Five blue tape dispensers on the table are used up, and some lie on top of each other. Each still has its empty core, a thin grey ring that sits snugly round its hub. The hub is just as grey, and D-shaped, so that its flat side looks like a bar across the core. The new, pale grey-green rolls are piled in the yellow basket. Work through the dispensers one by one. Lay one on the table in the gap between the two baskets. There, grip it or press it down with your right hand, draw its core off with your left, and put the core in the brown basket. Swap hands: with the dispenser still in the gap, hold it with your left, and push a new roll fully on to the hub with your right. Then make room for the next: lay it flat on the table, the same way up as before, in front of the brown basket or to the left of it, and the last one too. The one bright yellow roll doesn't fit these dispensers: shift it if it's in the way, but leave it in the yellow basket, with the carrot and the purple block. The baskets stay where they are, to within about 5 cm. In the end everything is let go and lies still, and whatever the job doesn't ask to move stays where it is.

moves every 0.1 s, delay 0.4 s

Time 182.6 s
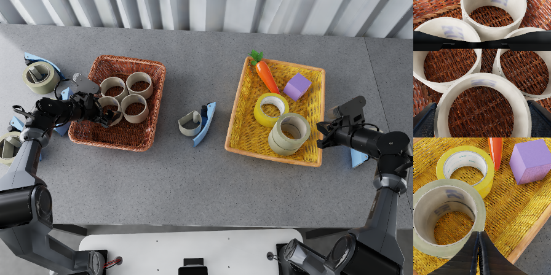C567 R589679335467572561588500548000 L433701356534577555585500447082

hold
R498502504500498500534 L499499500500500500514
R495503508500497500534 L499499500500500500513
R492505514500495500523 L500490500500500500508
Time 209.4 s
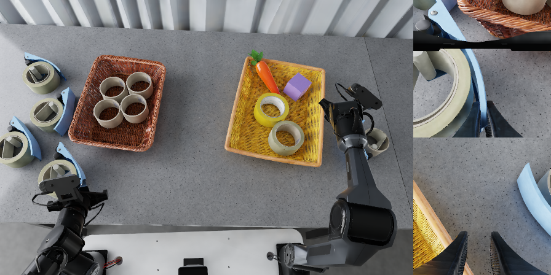C567 R614692346541583538563504423020 L425704295479566572597503526005

R530501502497507492500 L505501506500504502496
R532500501497508492500 L505501506500504504496
R528500502497506491500 L504501506500505504496
R527500502496505491500 L503501506500504505496
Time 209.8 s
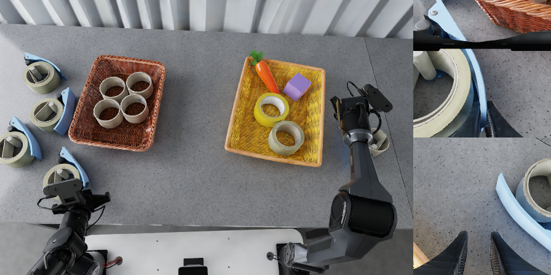C567 R621693346545583531552504415020 L425708295480565573596499528005

R527500502496504491500 L503501506499505505496
R527500501496504492500 L502501505499504505496
R523500501496502491500 L502501504500503503496
R522499502496502491500 L501501502
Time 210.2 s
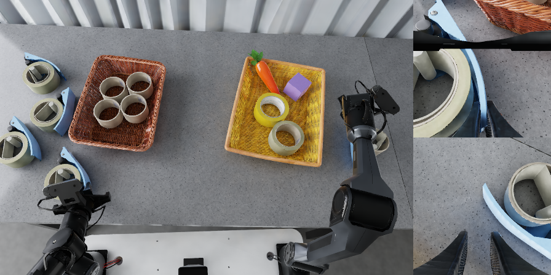C567 R626693345548583527544504410020 L426708295481565573596497528005

R522499502496502491500
R521499502496501491500
R519499502496500491500 L499501497500497497496
R517498503496499491500 L499501494500495494496
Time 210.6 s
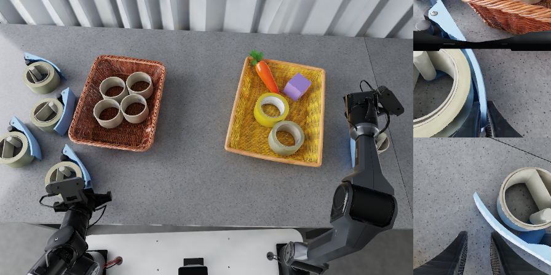C567 R629693345549584524538504408020 L426708296481565574597501524005

R516498503496498491500 L498501493500495494496
R516498502496498491500 L497501494499496495496
R515499502496498491500 L497501496499497498496
R513498502496498492500 L497501497
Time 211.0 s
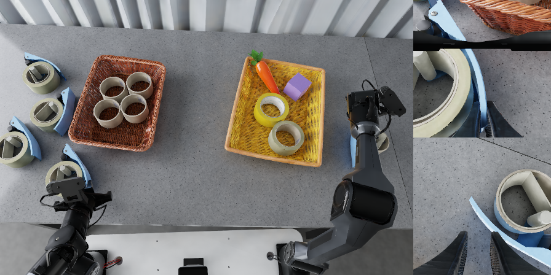C567 R631693345550584522535504406020 L427708296481564574597500525005

R510497502498498494500 L497501497500497498496
R507496501499499496500 L497501498
R504497501 L498501498
R502498501 L498501498
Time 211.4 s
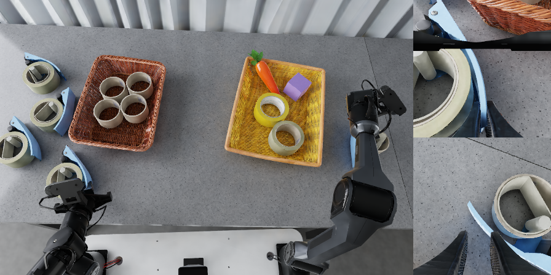C567 R633694345553582520536500407020 L427708295482565574597497526005

L498501498
L498501499
hold
hold
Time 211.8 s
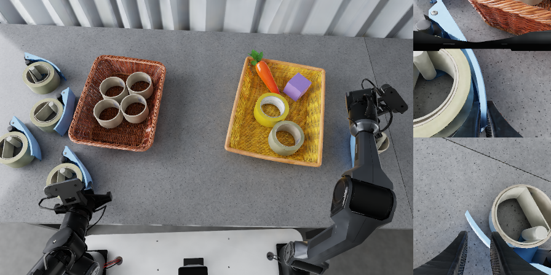C567 R634693345556580520536498407020 L427708295482565574596495527005

hold
R505502501500499500540 L500501500499500501514
R510505503500499500540 L500501500499500501510
R514507504500499500530 L500496500500500500506
R515508505500500500510 L501492500
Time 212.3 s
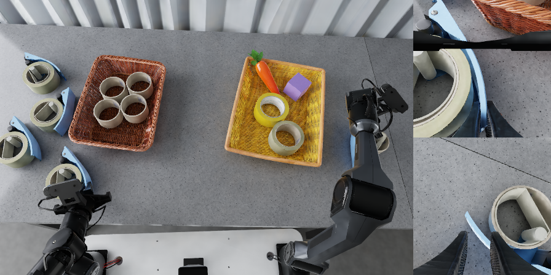C567 R634693345556580520536498407020 L427708295482565574596495528005

R515507505 L501485501
R514506505 L502479502
R513507505 L503477502
R513508505 L503478502
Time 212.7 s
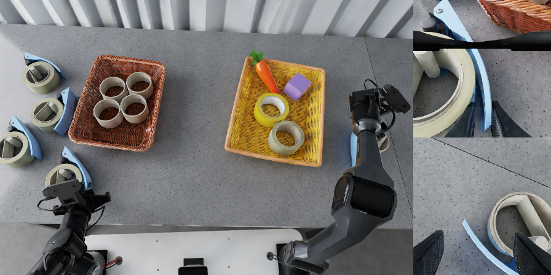C567 R638695346556580520537497407064 L426708294481566573596496529015

R509513504 L503484502
R506515503 L504488503
R503515502 L504490504
R501513500 L504491504
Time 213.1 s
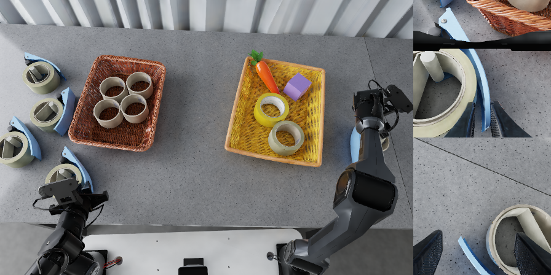C567 R643698348556580519537497407064 L425703294480566572595496530015

R500512498 L505492504502502500500
R500510498 L505493504502502500500
R500510498 L505493504502502499500
R499510498 L505492505503503499500
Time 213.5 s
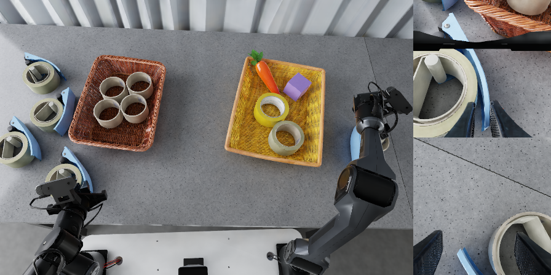C567 R645703349556580520537497407064 L425701293480567572595497530015

R499510497 L505494504502503499500
R499509497 L505496503
R499506498 L503497502
R499504498 L502498501
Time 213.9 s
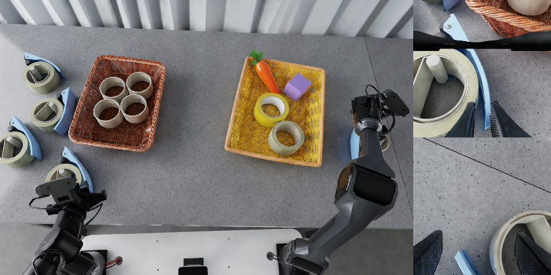C567 R645706349556580520537497407064 L425701294480567572595497530015

R499502497
R499501497
R499501497
R499501497
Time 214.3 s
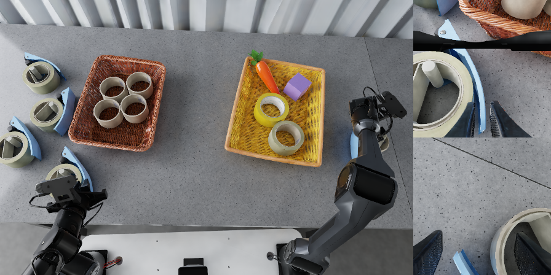C567 R645707349556580521537497407064 L426700294481566573596496528015

R499501497
hold
hold
R500497500
R500497500
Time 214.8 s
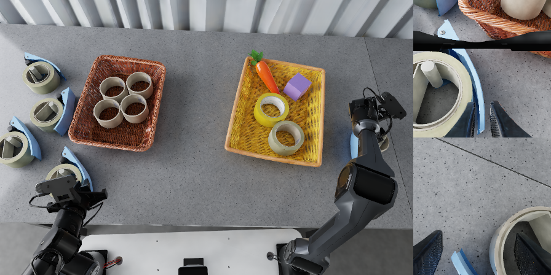C567 R645708348556580520537497407064 L426700294482566573596496528015

R500497500
R500498500
hold
hold
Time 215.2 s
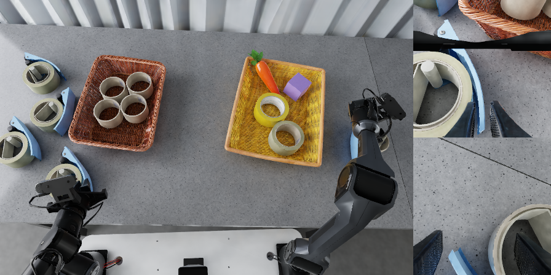C567 R645709348556580520537497407064 L426700294482566573596496528015

hold
R499500501500499500469 L502499502500501500540
R499500501500499500469 L505498503500502500540
R500500500500499500482 L507497504499503500540
R500500500500499500489 L505499503498503501540
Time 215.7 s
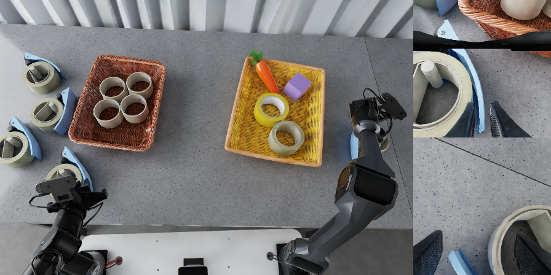C567 R645708348556580520537498407064 L426700294482566573596496528015

R500500500500499500489 L504501502498503501533
R500500500500500500489 L502502501499502501516
L501502501
L501503501
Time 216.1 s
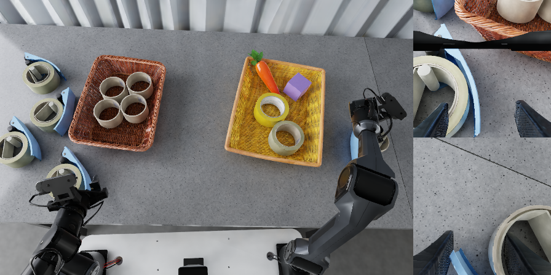C567 R645708348556580521537498407044 L427698295483565574596495526071

L501503500
L500502500
hold
hold
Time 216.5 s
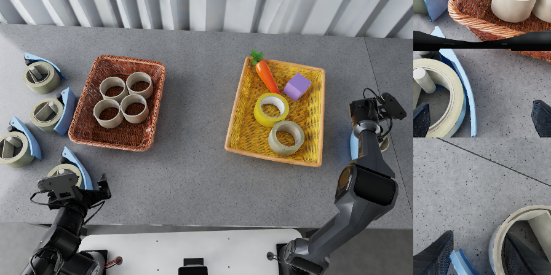C567 R645708348556580521537498407044 L428698296485566574597496524096

R501496501500499499490 L506498504499503500500
R501492501 L513495507498507500500
R497482502501495498490 L518492510498510500500
R492472502501491498490 L521489512498511499500
R481468501501485498490 L522489512498511499500
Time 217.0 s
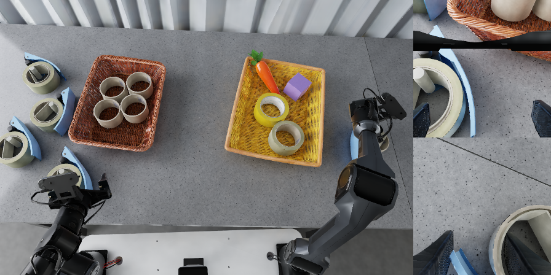C567 R645708348556580521537498407044 L428698296485566573597496524096

R470471500501481498490 L523489513498512499500
R462477500501479498490 L523489513498512499500
R458480503502478499490 L523488513499512498500
R457482504502478499490 L524488513500512498500
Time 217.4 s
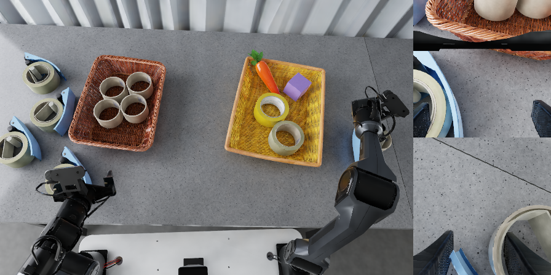C567 R643702348555579526544498410044 L434696299492569572599498513096

R456483505502478499490 L524487514500512498500
R455484505502478499490 L525486514500512497500
R455485506502478499490 L525485515501512497500
R455486506503479500490 L525485515501512497500
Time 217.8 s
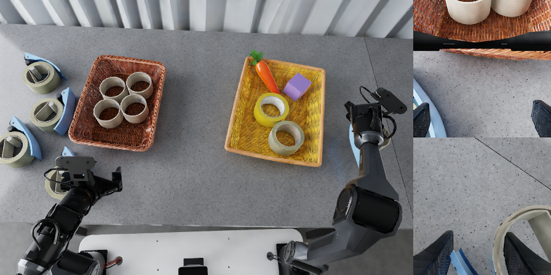C567 R633695346550579536560498420044 L439695303499572569600499502096

R454486507503479500490 L525485515502512496500
R453487507503479500490 L525484515502511496500
R453487507503478500490 L525483514502511496500
R453488507503479501490 L525483515502511496500
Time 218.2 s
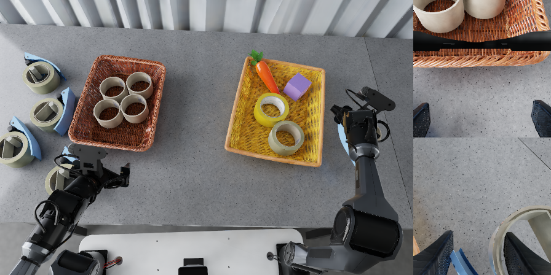C567 R620689344541579546576498436044 L445694307507576565599501488096

R453489507503479501490 L525483514501512496500
R452490507502479501490 L525484513501512496500
R451491506502479502490 L525484513501512496500
R451491506502479502490 L524484513501512495500
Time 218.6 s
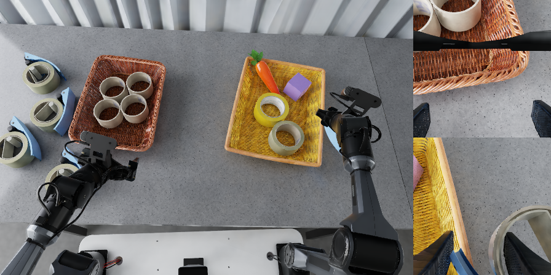C567 R606684343530578555589498454044 L451692312515577562597501475096

R450491506502479502490 L524483512501512495500
R450491507502479502490 L525482512501512495500
R450491507502479503490 L525482512502513495500
R449489507503479503490 L524482512502513494500
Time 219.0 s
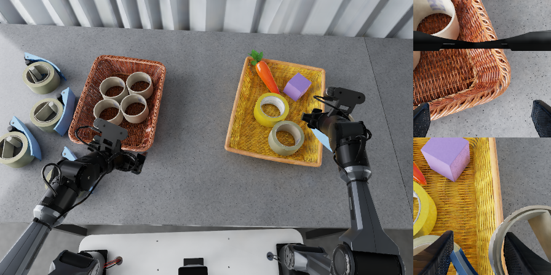C567 R592680342517577561597499475044 L457690318523578558592502461096

R449487508503479503490 L524481512502513494500
R448485508504480504490 L524480512502513494500
R448485509504480504490 L524480511502512493500
R447485508504479505490 L524479510502513493500
